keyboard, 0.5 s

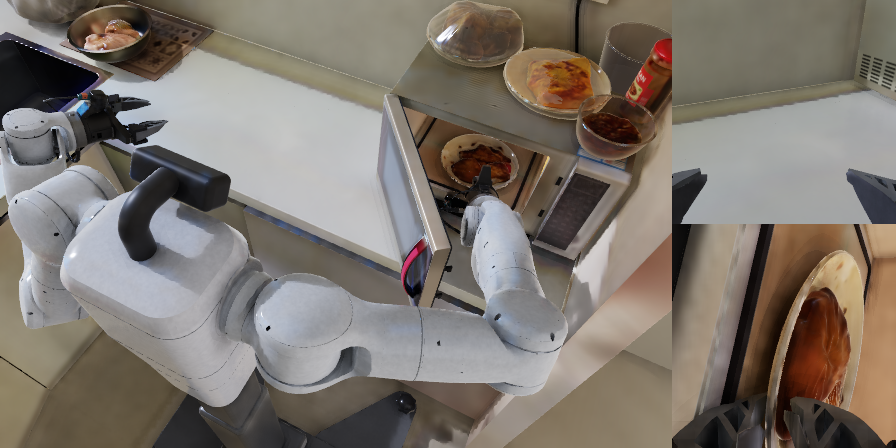R 334 883 748, 16 51 85, 7 -86 51, 15. L -415 760 861, 73 28 62, 64 1 -77, 79. Camera 951, 0 81 59, 100 0 0

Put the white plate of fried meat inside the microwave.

R> a3 r9 s15 x1
